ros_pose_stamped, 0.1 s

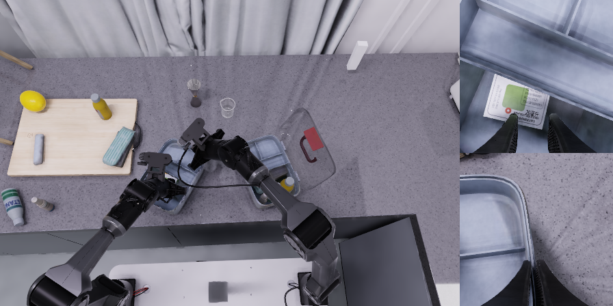R 396 55 92, 37 49 -79, 79 -61 -1, 3. L 291 140 67, 37 -14 -92, -17 -98 8, 23. Camera -1 0 1013, 38 -5 -92, -4 -100 4
right_pose: {position: {x: 0.3959, y: 0.0554, z: 0.0924}, orientation: {x: -0.851, y: -0.416, z: -0.286, w: 0.146}}
right_gripper: {position: 0.0032}
left_pose: {position: {x: 0.2905, y: 0.1399, z: 0.0665}, orientation: {x: 0.977, y: -0.074, z: 0.194, w: 0.055}}
left_gripper: {position: 0.0227}

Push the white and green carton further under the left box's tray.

right_pose: {position: {x: 0.3951, y: 0.0548, z: 0.0895}, orientation: {x: -0.851, y: -0.424, z: -0.274, w: 0.142}}
right_gripper: {position: 0.0000}
left_pose: {position: {x: 0.2713, y: 0.1369, z: 0.0560}, orientation: {x: 0.995, y: -0.031, z: 0.093, w: 0.030}}
left_gripper: {position: 0.0224}
